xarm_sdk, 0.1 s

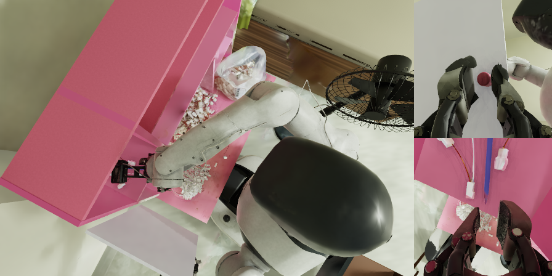R 436 189 438, 39 29 -87, 62 -79 1, 22. L 158 303 560, 27 -48 83, -85 -53 -3, 17. Camera 250 79 1233, 11 -13 -99, -78 -62 0
right.set_servo_cartesian([435.6, 189.5, 438.4, 179.2, -29.0, 38.4])
right.set_gripper_position(153)
left.set_servo_cartesian([158.2, 302.9, 560.3, -2.2, -33.4, 123.3])
left.set_gripper_position(121)

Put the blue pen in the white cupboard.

right.set_servo_cartesian([405.6, 171.1, 437.8, 179.8, -29.0, 41.2])
right.set_gripper_position(156)
left.set_servo_cartesian([158.3, 302.9, 560.1, -2.2, -33.5, 123.3])
left.set_gripper_position(114)
